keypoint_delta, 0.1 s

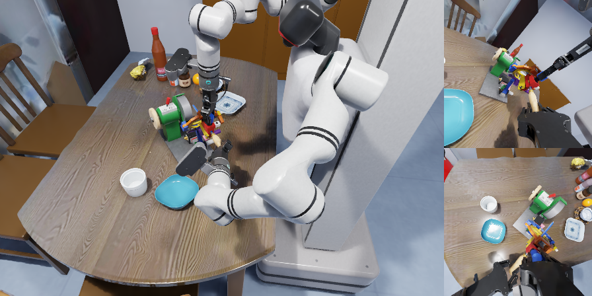R -45 557 694, -3 98 17, 33 -15 93, 30. L -13 628 631, 1 35 94, 68 -69 25, 21. Camera 807, -1 71 70, 100 1 0

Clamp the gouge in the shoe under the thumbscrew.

R500500499498501493503498508 L500500500510490503491510496
